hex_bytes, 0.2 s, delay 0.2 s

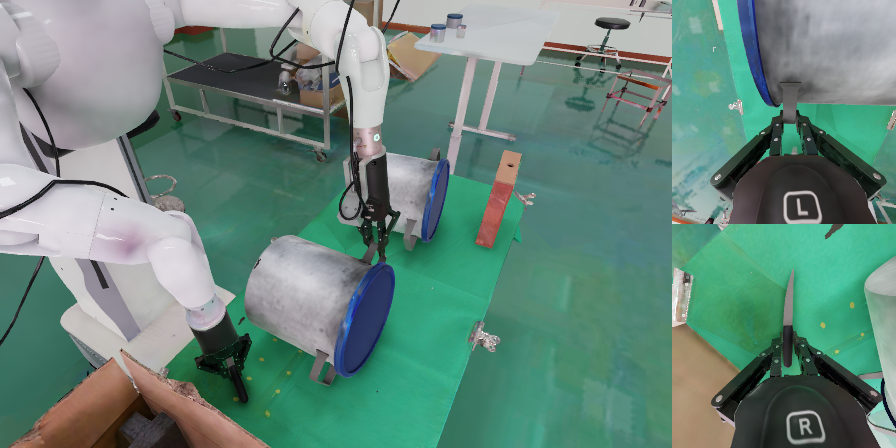R -228 820 477, 4 100 8, 88 -7 48, 17. L 91 622 665, 12 98 -14, -85 17 49, 20. Camera 841, 0 64 77, 100 0 0

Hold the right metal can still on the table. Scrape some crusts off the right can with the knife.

8027FF8068088008018A3800800800800800800FFF
